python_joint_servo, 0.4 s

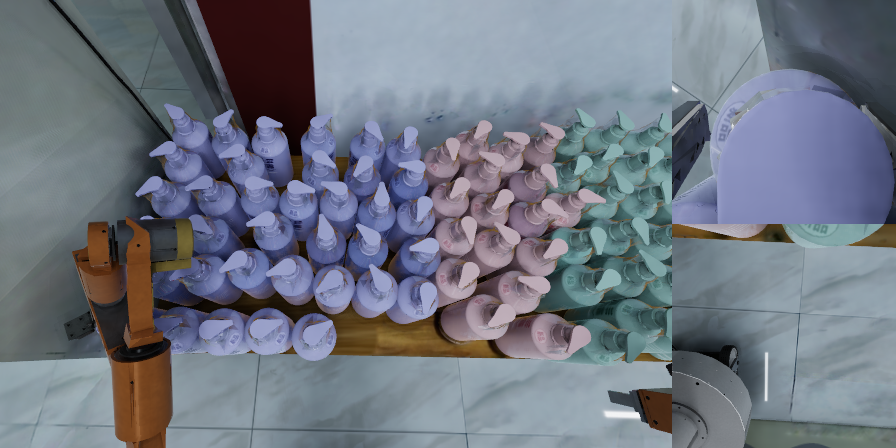R joints 74 24 -43 -115 92 67 63, 358 -448 230, 2 4 -100, -1 -100 -4, 84. L joints -14 109 -112 -69 67 130 -105, 484 383 187, -25 43 -87, 86 50 0, 52. Camera 445 24 750, 36 -3 -93, -4 -100 2
right.servo_j([1.300, 0.427, -0.758, -2.006, 1.607, 1.165, 1.102])
right.gripper.move(0.084)
left.servo_j([-0.243, 1.906, -1.960, -1.201, 1.170, 2.276, -1.824])
left.gripper.move(0.052)

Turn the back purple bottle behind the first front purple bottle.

left.servo_j([-0.292, 1.924, -1.941, -1.191, 1.203, 2.299, -1.749])
